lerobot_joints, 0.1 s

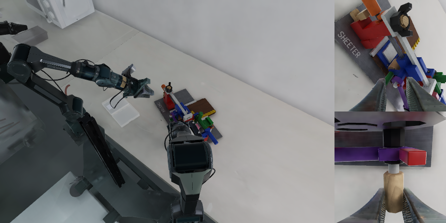R joints 46 95 -39 -1 27 69, 202 -103 41, 18 12 -98, -34 -92 -17, 19. L joints -33 68 -31 13 10 -87, 260 118 174, 62 -42 -67, 36 -60 71, 24. Camera -153 -356 907, 44 39 -81, 67 -75 0
{"right_j1.pos": 45.9, "right_j2.pos": 95.5, "right_j3.pos": -39.1, "right_j4.pos": -0.9, "right_j5.pos": 27.1, "right_j6.pos": 69.1, "right_grip.pos": 19, "left_j1.pos": -33.2, "left_j2.pos": 67.6, "left_j3.pos": -30.8, "left_j4.pos": 13.2, "left_j5.pos": 10.1, "left_j6.pos": -87.0, "left_grip.pos": 24}

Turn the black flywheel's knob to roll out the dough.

{"right_j1.pos": 46.5, "right_j2.pos": 97.0, "right_j3.pos": -40.4, "right_j4.pos": -1.3, "right_j5.pos": 27.2, "right_j6.pos": 69.9, "right_grip.pos": 0, "left_j1.pos": -33.2, "left_j2.pos": 67.6, "left_j3.pos": -30.8, "left_j4.pos": 13.2, "left_j5.pos": 10.1, "left_j6.pos": -87.0, "left_grip.pos": 25}
